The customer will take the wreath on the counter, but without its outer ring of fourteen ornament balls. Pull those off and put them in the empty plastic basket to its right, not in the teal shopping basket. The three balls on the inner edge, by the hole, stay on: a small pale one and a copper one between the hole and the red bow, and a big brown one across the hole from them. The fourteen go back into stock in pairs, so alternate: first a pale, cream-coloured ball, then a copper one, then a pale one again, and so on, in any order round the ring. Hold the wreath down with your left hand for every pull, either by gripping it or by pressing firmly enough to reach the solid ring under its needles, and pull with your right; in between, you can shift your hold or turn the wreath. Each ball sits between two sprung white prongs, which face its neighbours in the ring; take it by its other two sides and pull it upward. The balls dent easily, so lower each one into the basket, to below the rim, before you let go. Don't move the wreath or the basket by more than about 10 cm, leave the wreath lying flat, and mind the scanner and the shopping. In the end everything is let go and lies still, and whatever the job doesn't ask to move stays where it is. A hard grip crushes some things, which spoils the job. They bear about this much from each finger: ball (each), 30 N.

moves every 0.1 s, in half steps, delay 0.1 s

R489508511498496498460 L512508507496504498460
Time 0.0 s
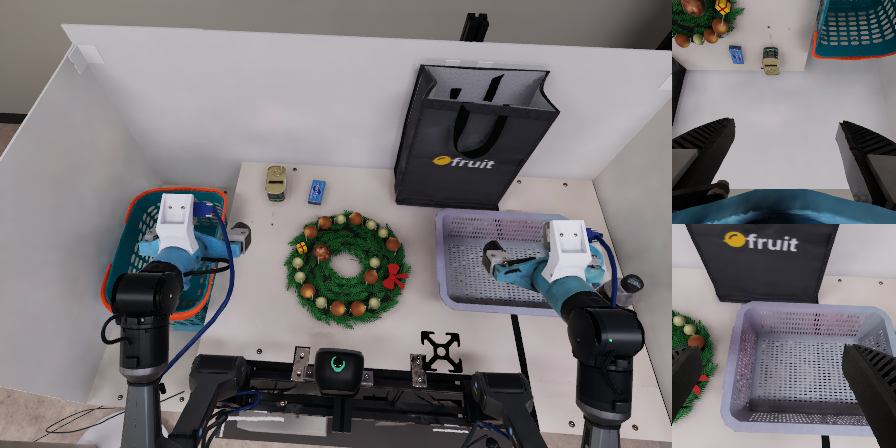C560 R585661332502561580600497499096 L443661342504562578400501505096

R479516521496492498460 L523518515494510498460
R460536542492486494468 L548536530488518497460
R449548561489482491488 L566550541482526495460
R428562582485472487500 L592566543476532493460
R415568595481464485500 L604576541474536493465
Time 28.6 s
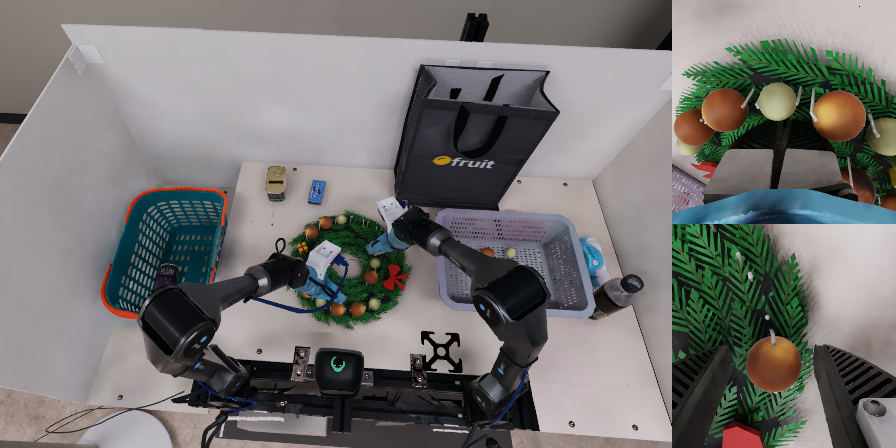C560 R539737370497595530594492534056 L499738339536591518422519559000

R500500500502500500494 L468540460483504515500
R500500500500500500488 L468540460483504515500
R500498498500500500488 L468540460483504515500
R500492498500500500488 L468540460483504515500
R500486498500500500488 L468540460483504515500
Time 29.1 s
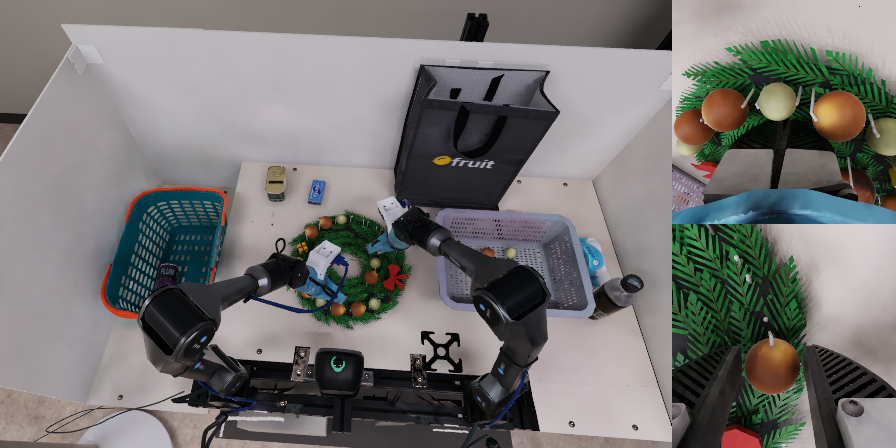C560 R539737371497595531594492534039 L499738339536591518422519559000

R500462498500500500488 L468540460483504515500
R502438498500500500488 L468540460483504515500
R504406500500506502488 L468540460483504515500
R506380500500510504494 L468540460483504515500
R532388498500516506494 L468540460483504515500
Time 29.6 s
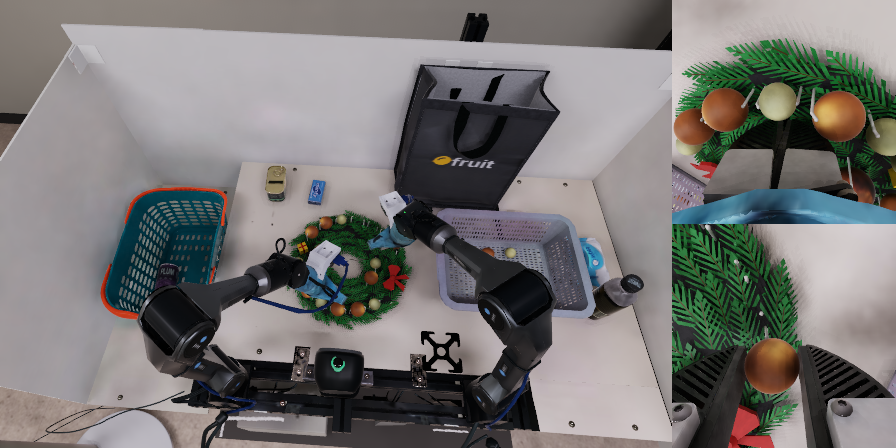C560 R540728370499595530594491532034 L499738339536591518422519559000

R564406489498520504494 L468540460483504515500
R607434476494528504504 L468540460483504515500
R631452471494532506500 L468540460483504515500
R647474468494536508500 L468540460483504515500
R650492464494536506500 L468540460483504515500
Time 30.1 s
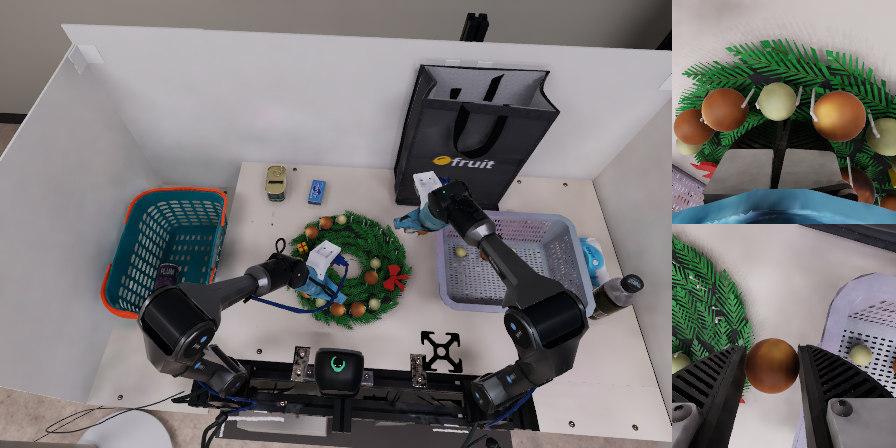C560 R557711369500595532599495514034 L499738339536591518422519559000

R648510464492536506500 L468540460483504515500
R646518464492536508500 L468540460483504515500
R627540469494532508500 L468540460483504515500
R609556476498530508500 L468540460483504515500
R573580486500524508500 L468540460483504515500
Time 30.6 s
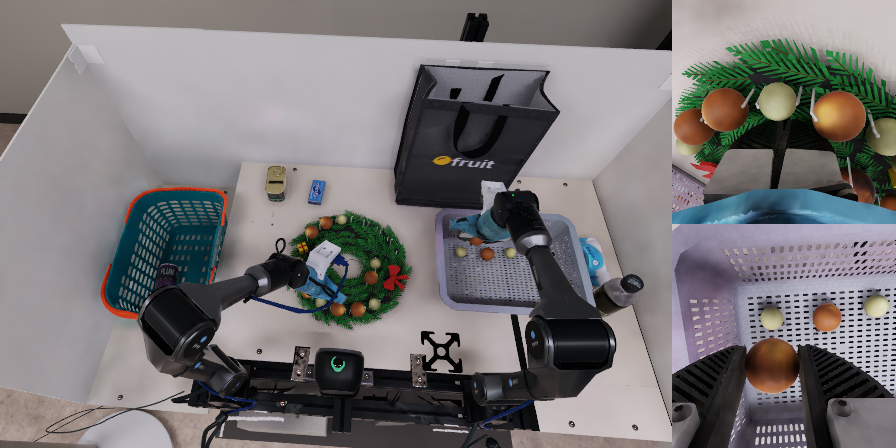C560 R586713363504596527599499489034 L499738339536591518422519559000

R548596494500522506500 L468540460483504515500
R522598501500516506500 L468540460483504515500
R506594504500512504500 L468540460483504515500
R502574504500508504500 L468540460483504515500
R500558504 L468540460483504515500
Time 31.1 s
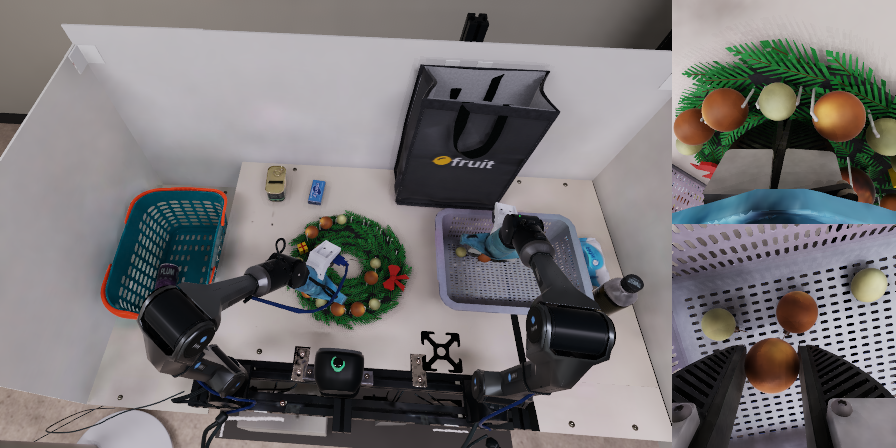C560 R596730360505597526597502475034 L499738339536591518422519559000

R500534504500502502518 L468540460483504515500
R500520504500502502518 L468540460483504515500
R500510502500502502511 L468540460483504515500
R500508500 L468540460483504515500
R500508498 L468540460483504515500
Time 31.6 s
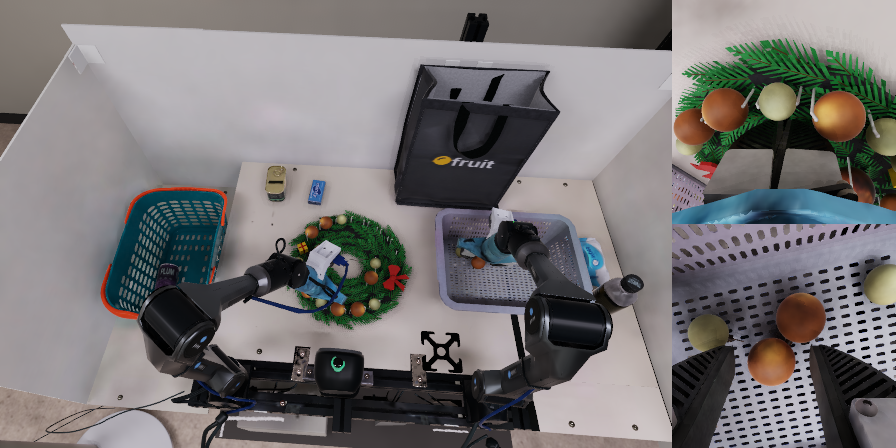C560 R596737361505596527597502474050 L499738339536591518422519559000

R500508498 L468540460483504515500
R498506498 L468540460483504515500
R498504498 L468540460483504515500
L468540460483504515500
L468540460483504515500
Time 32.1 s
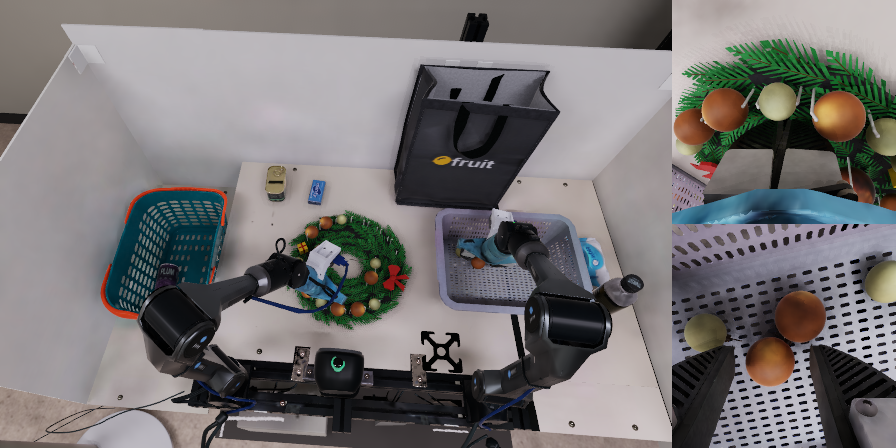C560 R596738361504596526596503473050 L499738339536591518422519559000

L468540460483504515500
L468540460483504515500
R500480500 L468540460483504515500
R500458500 L468540460483504515500
R498418498502506502500 L468540460483504515500
R494380500506512506500 L468540460483504515500
R473372489507520510500 L468540460483504515500
R453380476505524514500 L468540460483504515500
R416408454497528518500 L468540460483504515500
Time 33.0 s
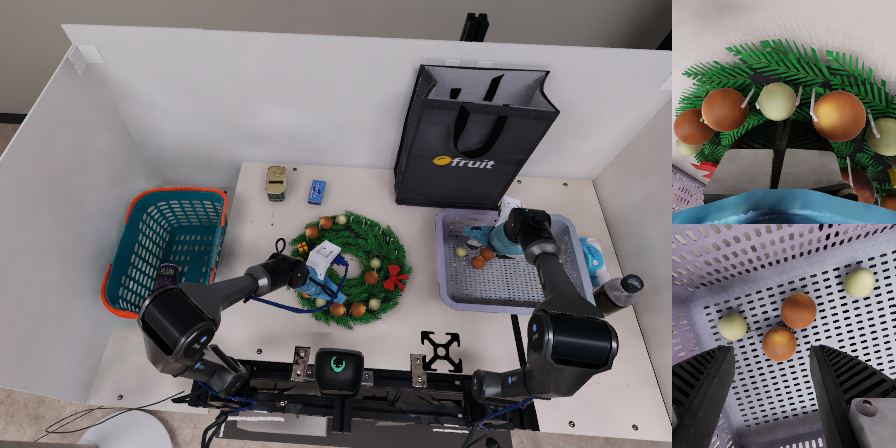C560 R594721360503596528594507466050 L499738339536591518422519559000

R387428440493532522500 L468540460483504515500
R366456429489534527500 L468540460483504515500
R360472425487538529500 L468540460483504515500
R358488425485540529500 L468540460483504515500
R358500421483540529500 L468540460483504515500
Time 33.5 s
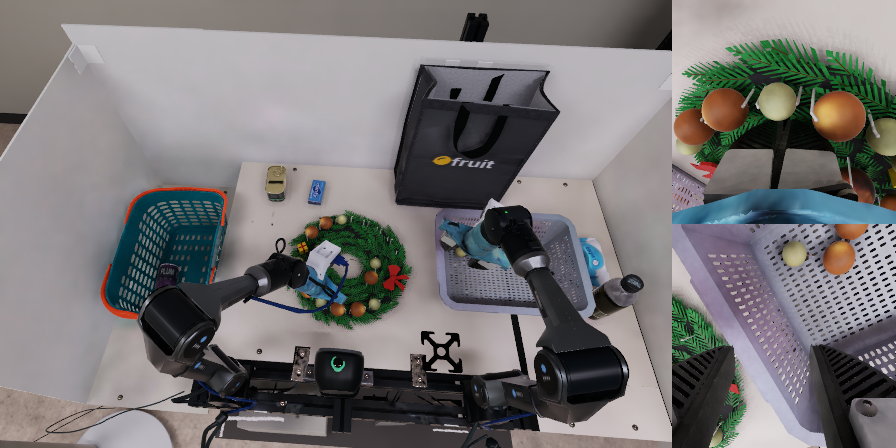C560 R570710349494597523582518445050 L499738339536591518422519559000

R358512419481540529500 L468540460483504515500
R360518421481540527500 L468540460483504515500
R362534429481538525500 L468540460483504515500
R365546439481538523500 L468540460483504515500
R388570456481532517500 L468540460483504515500
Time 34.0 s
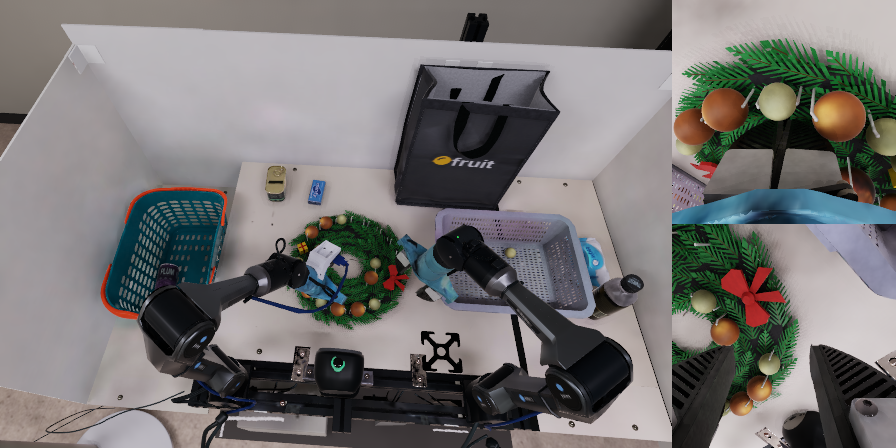C560 R541714334482597515560523423050 L499738339536591518422519559000

R410584471481528511500 L468540460483504515500
R441588487486520505500 L468540460483504515500
R462586498492512500500 L468540460483504515500
R476568501496504500500 L468540460483504515500
R484554503 L468540460483504515500
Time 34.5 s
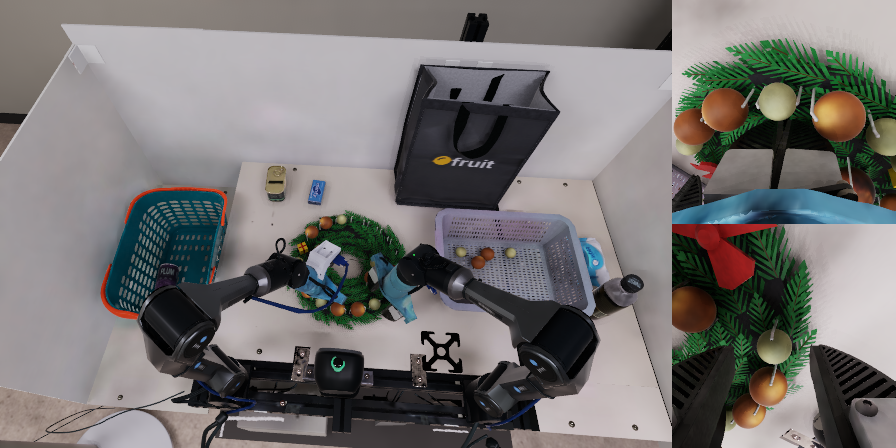C560 R526730330479597508545517412050 L499738339536591518422519559000

R490528501 L468540460483504515500
R494512498 L468540460483504515500
R496504496 L468540460483504515500
R498502494 L468540460483504515500
R498502494 L468540460483504515500
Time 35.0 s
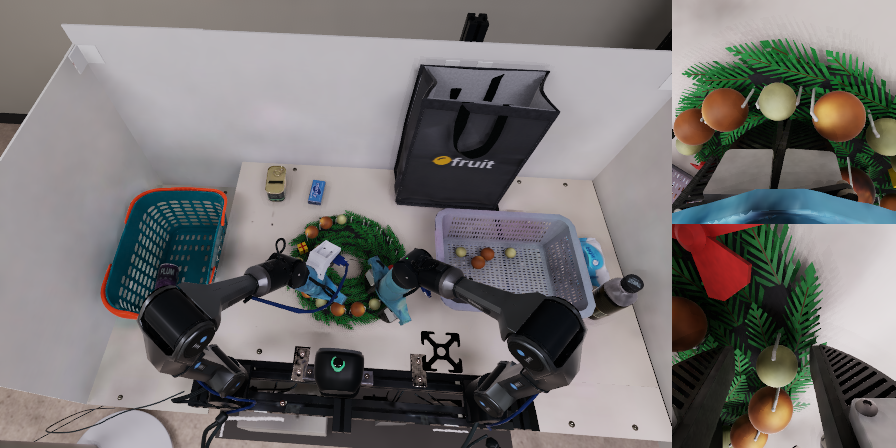C560 R525737331478597509544517412050 L499738339536591518422519559000

R498500494 L468540460483504515500
L468540460483504515500
L468540460483504515500
L468540460483504515500
L468540460483504515500
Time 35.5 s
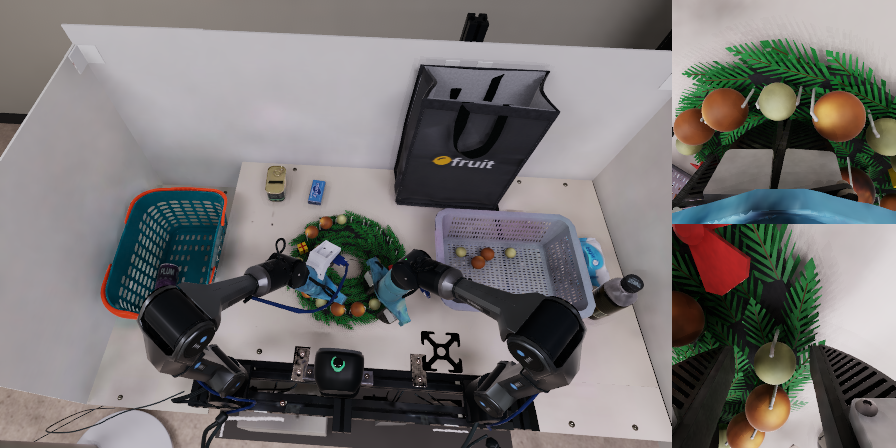C560 R524737330478597508545517412050 L499738339536591518422519559000

R502502498500500498494 L468540460483504515500
R502502496500500498494 L468540460483504515500
R502502498500502500488 L468540460483504515500
R502500498500502500488 L468540460483504515500
R502492500500502500488 L468540460483504515500
R502484502500502500488 L468540460483504515500
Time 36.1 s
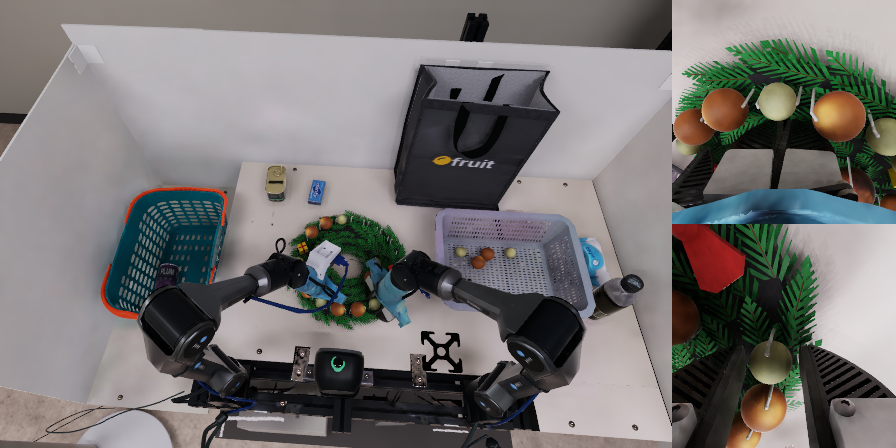C560 R524737330479597508546517413036 L499738339536591518422519559000

R500458502500502500488 L468540460483504515500
R500432502502502502488 L468540460483504515500
R506404506506498502488 L468540460483504515500
R511386513512496503494 L468540460483504515500
R551396525516492499494 L468540460483504515500
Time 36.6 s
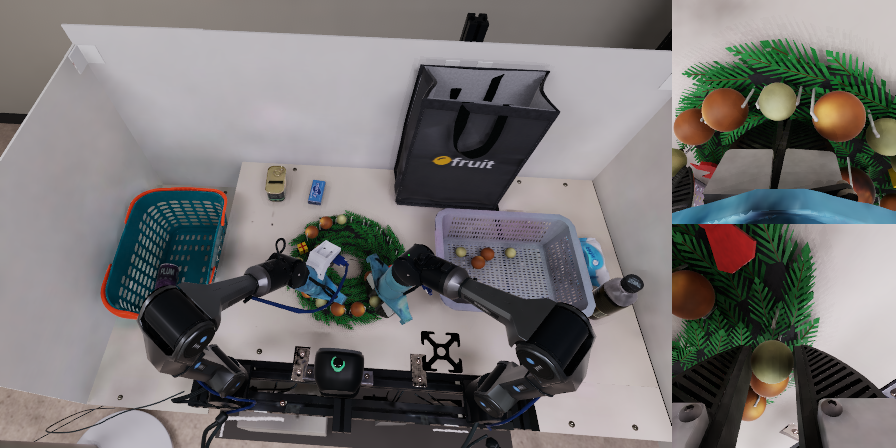C560 R524730329478597507546517413027 L499738339536591518422519559000

R588406538518490497494 L468540460483504515500
R627428548519486489504 L468540460483504515500
R647442554519482485500 L468540460483504515500
R657458558517480479500 L468540460483504515500
R661468558517478477500 L468540460483504515500
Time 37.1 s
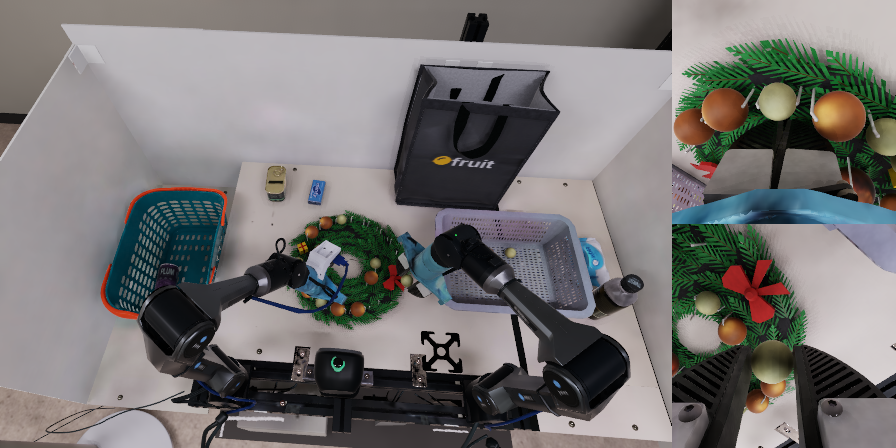C560 R541714336480597515552523418027 L499738339536591518422519559000

R661476558517476477500 L468540460483504515500
R661480560517476477500 L468540460483504515500
R661484560517476475500 L468540460483504515500
R663486560517476475500 L468540460483504515500
R663494562515476473500 L468540460483504515500
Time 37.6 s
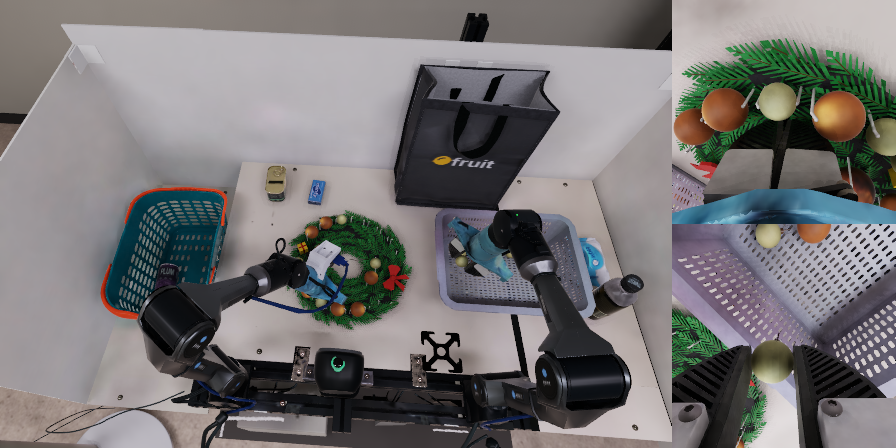C560 R577711348492597521567521429027 L499738339536591518422519559000

R666498566517476475500 L468540460483504515500
R651520562515478477500 L468540460483504515500
R641540559513480479500 L468540460483504515500
R605568547507482484500 L468540460483504515500
R574588538503484488500 L468540460483504515500
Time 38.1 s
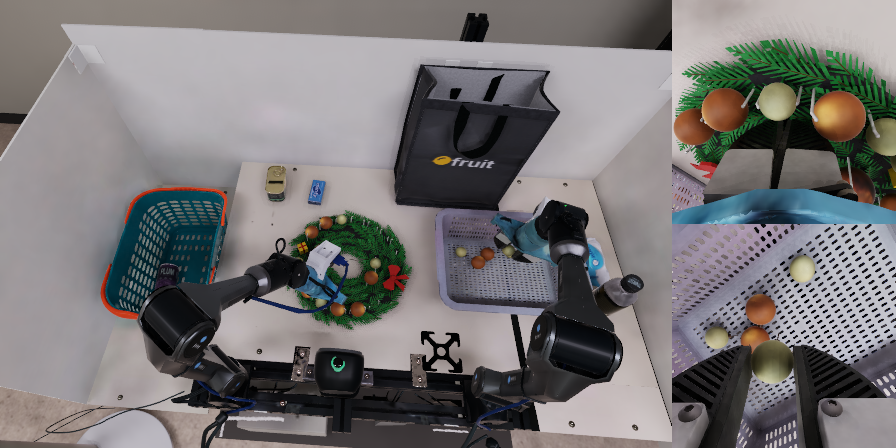C560 R607717358502597526580514441027 L499738339536591518422519559000

R541596524502488492500 L468540460483504515500
R523596513500492496500 L468540460483504515500
R512574509 L468540460483504515500
R511554509 L468540460483504515500
R511528509506502498517 L468540460483504515500
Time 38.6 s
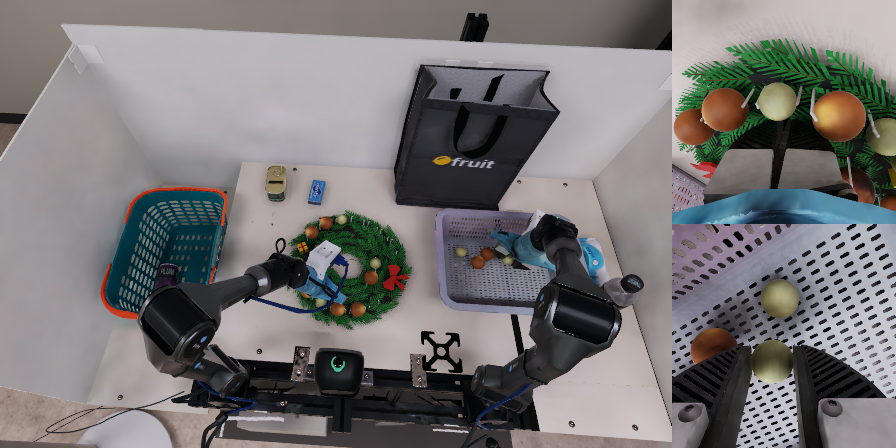C560 R613736360502597524584511448027 L499738339536591518422519559000

R509512510506502498517 L468540460483504515500
R508500508506502498511 L468540460483504515500
R508498506 L468540460483504515500
R508498506 L468540460483504515500
R508496506 L468540460483504515500
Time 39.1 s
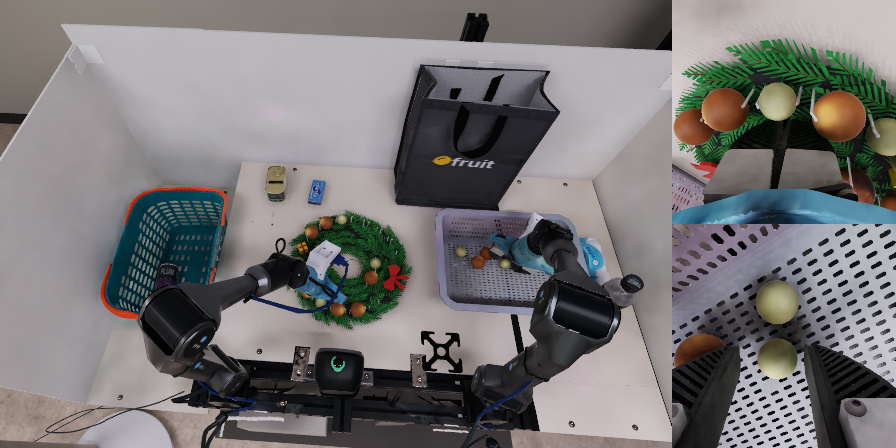C560 R613739360503597525584511448043 L499738339536591518422519559000

R506496506 L468540460483504515500
R504496504 L468540460483504515500
R502498502 L468540460483504515500
L468540460483504515500
L468540460483504515500
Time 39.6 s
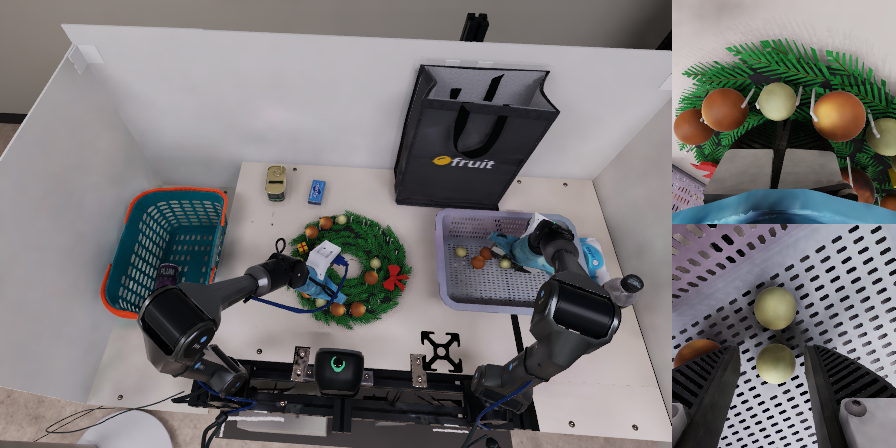C560 R614739361504596526584511447043 L499738339536591518422519559000

L468540460483504515500
R500476500500500500513 L468540460483504515500
R500454500500500500513 L468540460483504515500
R496412500500498502507 L468540460483504515500
R492378502500498504500 L468540460483504515500
R464372504498498508500 L468540460483504515500
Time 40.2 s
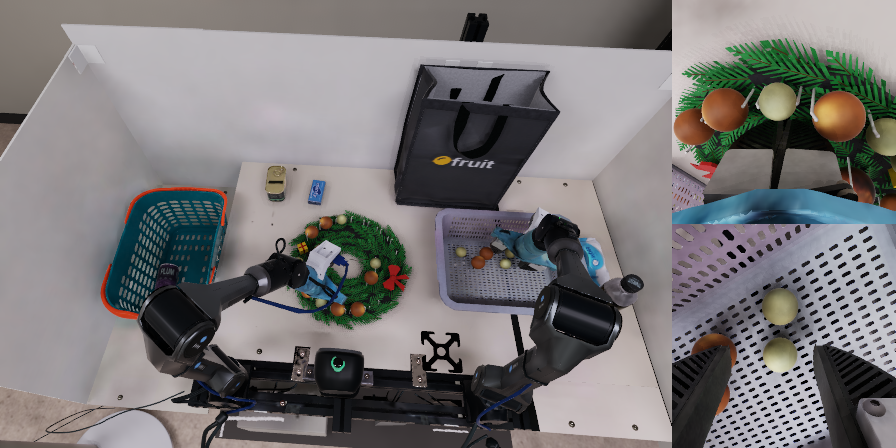C560 R614731361503596526584512448056 L499738339536591518422519559000

R438380503497498510500 L468540460483504515500
R392412506495500514500 L468540460483504515500
R358436509495498516500 L468540460483504515500
R336464512495498516500 L468540460483504515500
R333478515495498516500 L468540460483504515500
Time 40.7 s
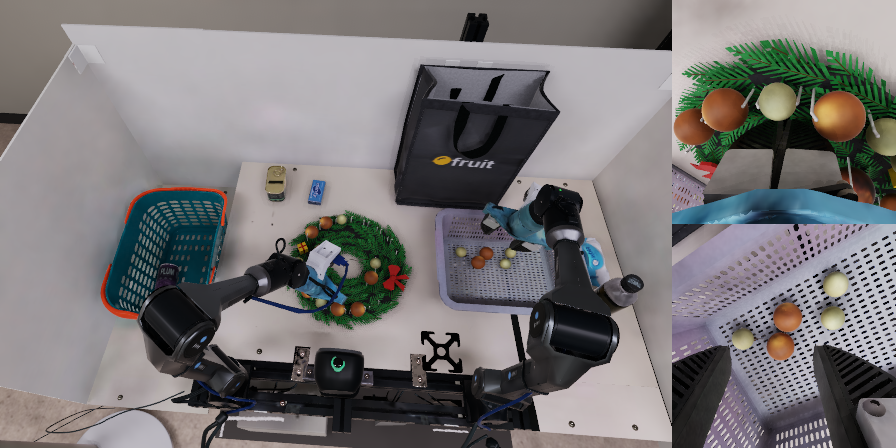C560 R597712364496597525585517450056 L499738339536591518422519559000

R331488515497500516500 L468540460483504515500
R333492517497500516500 L468540460483504515500
R333496517495500516500 L468540460483504515500
R331498519495498516500 L468540460483504515500
R331498519495498518500 L468540460483504515500
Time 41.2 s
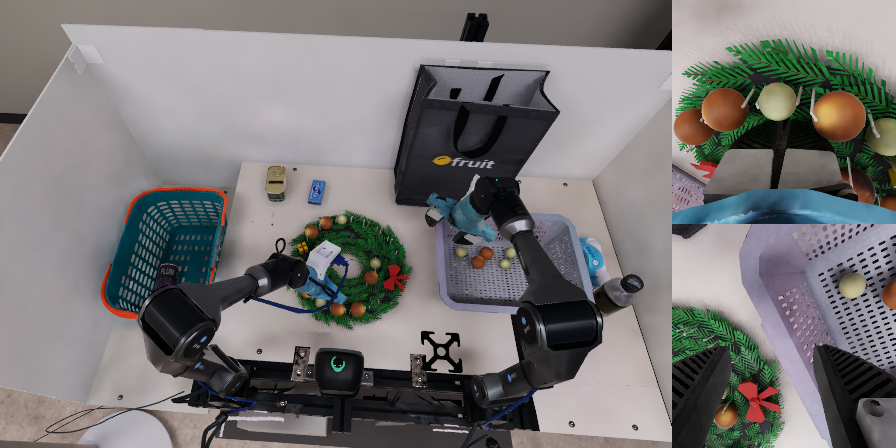C560 R563710367485596523584524451056 L499738339536591518422519559000

R331498519495498518500 L468540460483504515500
R331500521497500516500 L468540460483504515500
R331502521497500516500 L468540460483504515500
R331508521497500516500 L468540460483504515500
R331512523497498516500 L468540460483504515500
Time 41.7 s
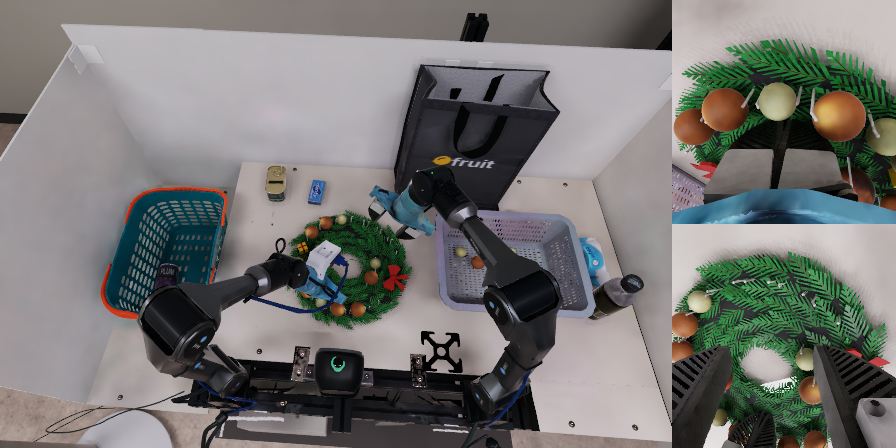C560 R528712372475595519582532452056 L499738339536591518422519559000

R333524523499498516500 L468540460483504515500
R335534523499498516500 L468540460483504515500
R353554524499498514500 L468540460483504515500
R369568525497500512500 L468540460483504515500
R407576523499500510500 L468540460483504515500
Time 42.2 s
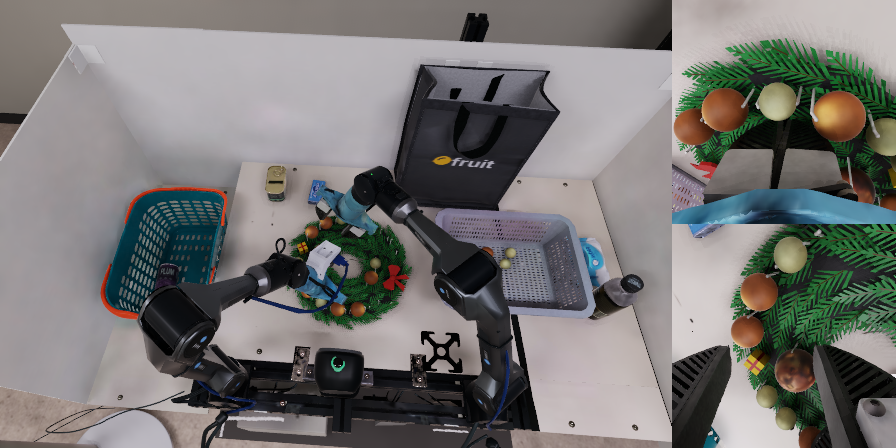C560 R496721377466592517580538454056 L499738339536591518422519559000

R433578519498500506500 L468540460483504515500
R455562514 L468540460483504515500
R465544514 L468540460483504515500
R474518507 L468540460483504515500
R482504501 L468540460483504515500
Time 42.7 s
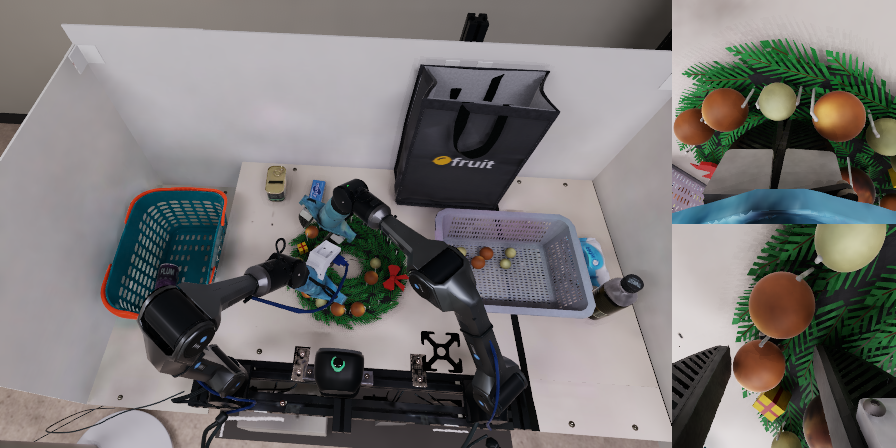C560 R486736380464592516579539453056 L499738339536591518422519559000

R486494499 L468540460483504515500
R488492499 L468540460483504515500
R488494499 L468540460483504515500
R488494497 L468540460483504515500
R490494497 L468540460483504515500
R494496498 L468540460483504515500
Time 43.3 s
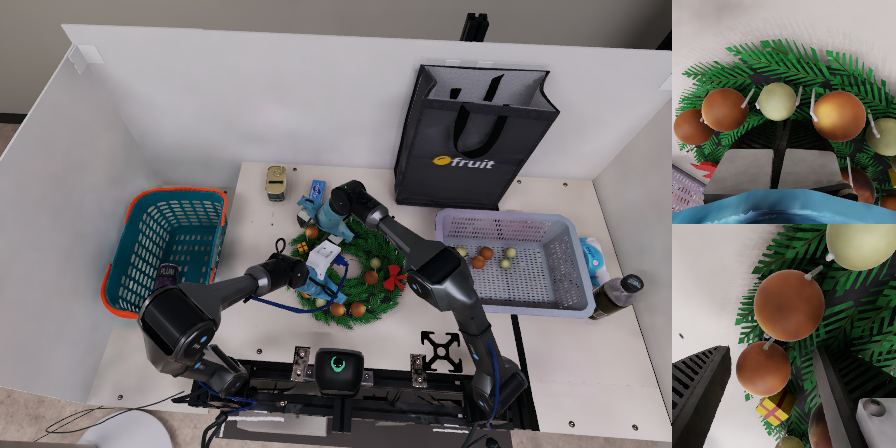C560 R485737380463592516579540453056 L499738339536591518422519559000

L468540460483504515500
L468540460483504515500
L468540460483504515500
L468540460483504515500
R500500500500500500494 L468540460483504515500
R500498500500500500494 L468540460483504515500
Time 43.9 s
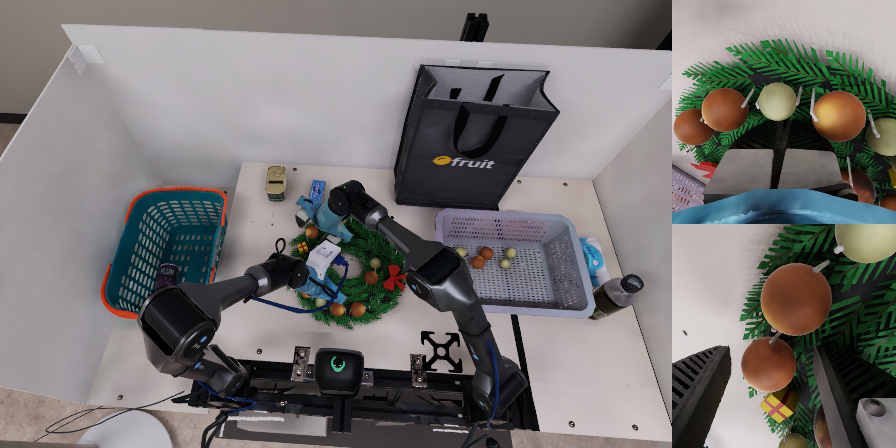C560 R484736380463591516579541453056 L499738339536591518422519559000

R500498500500500500488 L468540460483504515500
R500496498500500500488 L468540460483504515500
R500492498500500500488 L468540460483504515500
R500486498500500500488 L468540460483504515500
R510462493500500500488 L468540460483504515500
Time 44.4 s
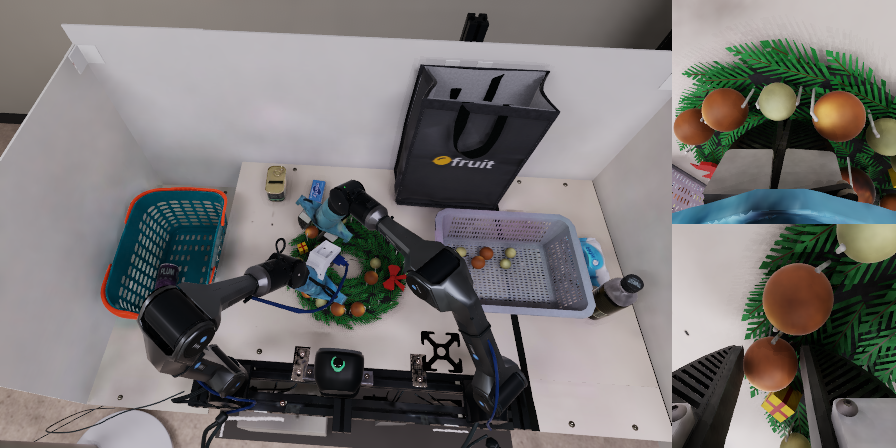C560 R484736380462591517578541453037 L499738339536591518422519559000

R521440489502500500488 L468540460483504515500
R545400480506502502494 L468540460483504515500
R565362471510502503494 L468542460483504515500
R596350461510504501494 L466544458483502515500
R614358456510504499504 L462546460483502515500
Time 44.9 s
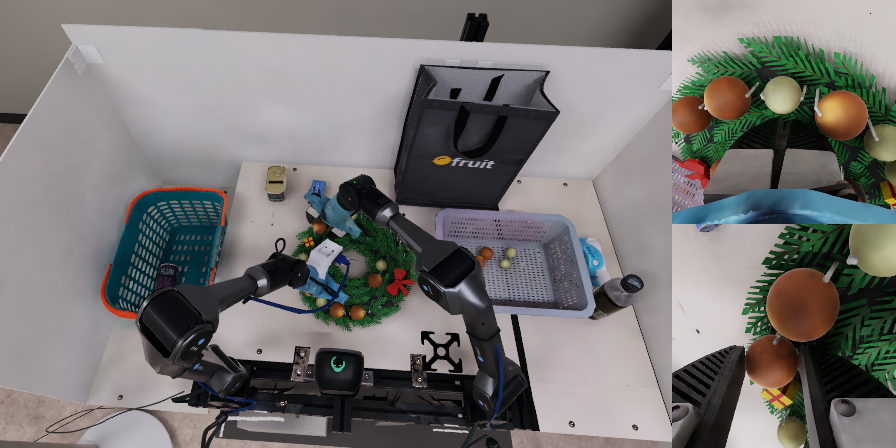C560 R489729380463591520578542453036 L500737339538591519422520560000

R636410465508504494504 L464540460483502515500
R663462474503506486500 L466538464483502515500
R675496477499508482504 L466538464483502515500
R677506477499508480504 L464540462483502515500
R675506479501506480504 L464540460483502515500
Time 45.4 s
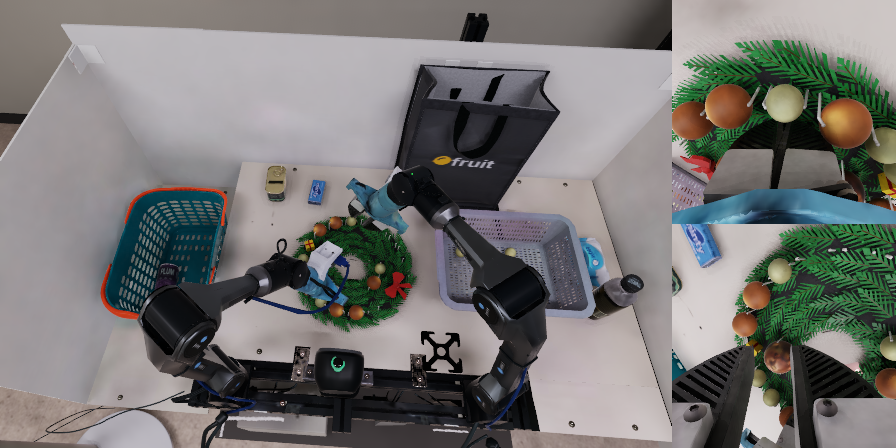C560 R518707373466590526576543451022 L500738339536591518422519560000

R673504477501506480504 L464540462483502515500
R673504475501506480504 L464540462483502515500
R673504475501506480504 L464540460483502515500
R673506473501506480504 L464540460483502515500
R673506473501506480504 L464540460483502515500
